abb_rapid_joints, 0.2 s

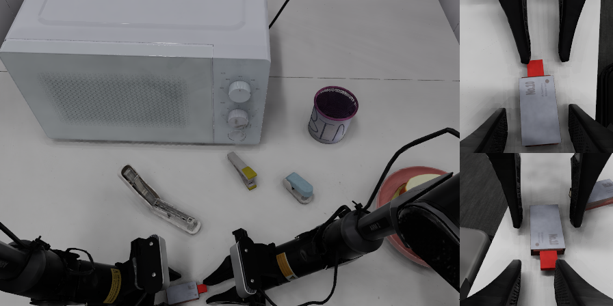R joints 32 123 -43 -79 -51 16, 192 19 14, -17 82 -55, 98 19 -2, 27. L joints -29 108 -21 61 -35 -12, 187 85 13, 13 -62 -77, -98 -20 0, 49. Camera 5 6 708, 56 -1 -83, 1 -100 2
T_ROB_R: MoveAbsJ [31.7,122.7,-43.1,-78.8,-50.8,16.5], vmax, fine, tool0;
T_ROB_R: g_MoveTo 26.5;
T_ROB_L: MoveAbsJ [-29.4,107.7,-20.8,60.6,-35.1,-11.6], vmax, fine, tool0;
T_ROB_L: g_MoveTo 48.9;

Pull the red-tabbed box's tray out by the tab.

T_ROB_R: MoveAbsJ [31.9,122.6,-43.6,-77.7,-49.7,15.5], vmax, fine, tool0;
T_ROB_R: g_MoveTo 27.9;
T_ROB_L: MoveAbsJ [-29.7,108.2,-21.4,60.0,-35.7,-11.1], vmax, fine, tool0;
T_ROB_L: g_MoveTo 49.8;
